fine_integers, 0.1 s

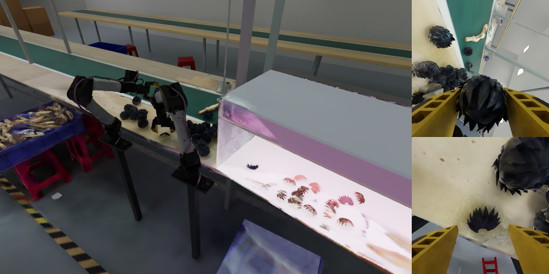R 208 74 34, 10 7 -99, 51 -86 -1, 81. L 323 189 216, 73 -60 -33, 51 15 85, 62. Camera -605 -729 825, 68 42 -60, 53 -85 0
20798,7434,3357,-29834,-8166,-1791,8100,32309,18909,21645,15059,11859,2876,6199

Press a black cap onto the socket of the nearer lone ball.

20596,7285,1381,-30046,-9047,14,8216,32309,18900,21670,15057,11854,2880,5084
